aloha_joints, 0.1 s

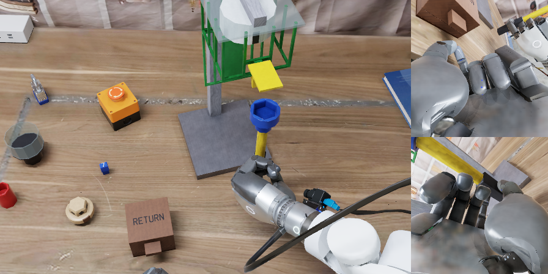R joints -20 -64 -79 -121 -134 2 15, 525 -61 110, 98 -7 -20, -8 -100 -4, 19, tips -45 -146 237, -46 -176 237, -11 -127 172, 11 -127 167, 23 -134 139. L joints 90 60 22 -129 153 -6 7, 330 123 28, 96 10 -27, 10 -99 -1, 0, tips -61 160 214, -64 166 216, -32 148 128, -13 150 125, 2 166 111. Camera -5 -6 892, 60 6 -80, 7 -100 -2
[1.576, 1.054, 0.383, -2.257, 2.678, -0.106, 0.121, 0.00, -0.061, 0.160, 0.214, -0.064, 0.166, 0.216, -0.032, 0.148, 0.128, -0.013, 0.150, 0.125, 0.002, 0.166, 0.111, -0.347, -1.110, -1.372, -2.112, -2.345, 0.027, 0.253, 0.19, -0.045, -0.146, 0.237, -0.046, -0.176, 0.237, -0.011, -0.127, 0.172, 0.011, -0.127, 0.167, 0.023, -0.134, 0.139]

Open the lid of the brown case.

[1.529, 1.033, 0.393, -2.210, 2.670, -0.093, 0.166, 0.00, -0.061, 0.160, 0.214, -0.064, 0.166, 0.216, -0.032, 0.148, 0.128, -0.013, 0.150, 0.125, 0.002, 0.166, 0.111, -0.346, -1.110, -1.372, -2.112, -2.345, 0.027, 0.253, 0.00, -0.045, -0.145, 0.237, -0.045, -0.176, 0.237, -0.011, -0.127, 0.172, 0.011, -0.127, 0.167, 0.023, -0.134, 0.139]
